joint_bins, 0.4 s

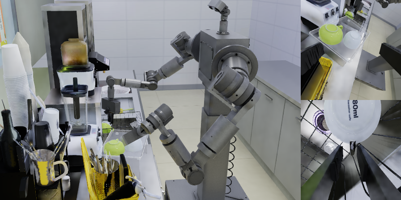R joints 135 -53 -103 -54 32 97 -35, 585 -488 224, 5 8 -100, 64 -77 -3, 23. L joints 55 69 -103 -109 -72 115 13, 442 371 526, 11 -84 -52, -89 -31 32, 95. Camera 507 1716 1192, -9 -93 -34, -100 10 0

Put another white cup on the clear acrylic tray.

126 128 129 129 129 125 127 0 128 128 128 128 128 128 128 254
